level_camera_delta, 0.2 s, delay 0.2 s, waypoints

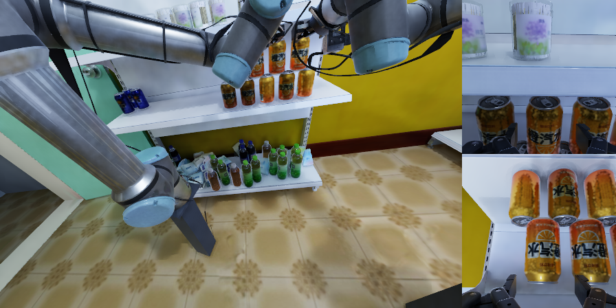R 251 54 642, 2 35 94, -100 0 3, 72. L 81 50 647, 2 31 95, 100 0 -2, 71. Camera 997, -11 61 79, 99 17 0

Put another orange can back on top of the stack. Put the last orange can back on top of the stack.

R500501501500500500499 L501500500500500500499
